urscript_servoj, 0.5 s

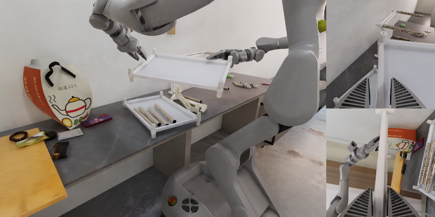R joints -89 -48 2 -100 90 -59 44, 357 -76 334, 26 96 -6, 18 -11 -98, 30. L joints 45 56 18 -89 -28 30 -65, 590 195 353, 34 -74 -58, -89 -45 6, 42. Camera -281 782 503, 70 -59 -39, -65 -76 0
servoj([-1.5555, -0.8462, 0.0349, -1.7396, 1.5652, -1.0371, 0.7592]) # right
rq_move(192) # right
servoj([0.7894, 0.9694, 0.3174, -1.5588, -0.4905, 0.5301, -1.1372]) # left
rq_move(165) # left

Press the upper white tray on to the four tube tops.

servoj([-1.8526, -0.8174, 0.2931, -1.8395, 1.7312, -0.9503, 0.6913]) # right
rq_move(255) # right
servoj([0.9880, 1.2069, 0.1455, -1.7634, -0.7380, 0.6215, -1.0027]) # left
rq_move(164) # left
